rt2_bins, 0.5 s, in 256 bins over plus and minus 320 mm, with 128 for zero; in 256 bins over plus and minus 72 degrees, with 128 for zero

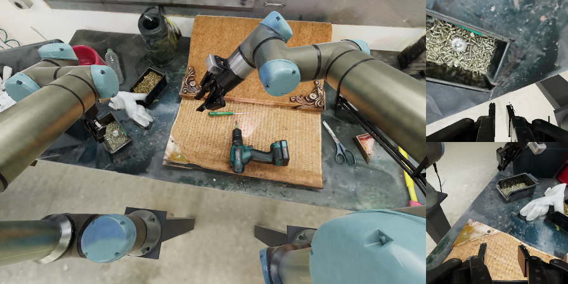R 431 115 233, -24 67 -71, 94 34 0, 43. L 307 494 141, -43 5 -90, -42 -90 15, 16. Camera 85 3 767, 36 9 -93, 11 -99 -6

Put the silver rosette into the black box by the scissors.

0 128 128 128 128 128 128 130 110 120 168 129 122 122 209
